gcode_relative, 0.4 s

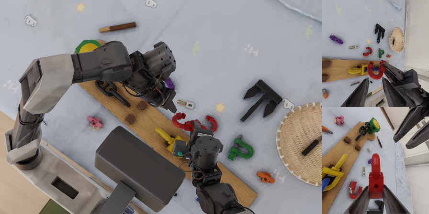R 326 -43 201, 59 47 -66, 67 16 72, 22. L 322 44 256, 1 -61 -80, 8 -79 60, 28. Camera 167 -38 1190, 15 11 -98, 58 -82 0

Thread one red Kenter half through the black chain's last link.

T1 G91 G1 X-3.8 Y-13.5 Z-5.5 A11.1 B23.3 C-10.1 S0.0
T2 G91 G1 X-1.4 Y-11.7 Z7.9 A5.4 B-21.7 C-19.1 S28.2
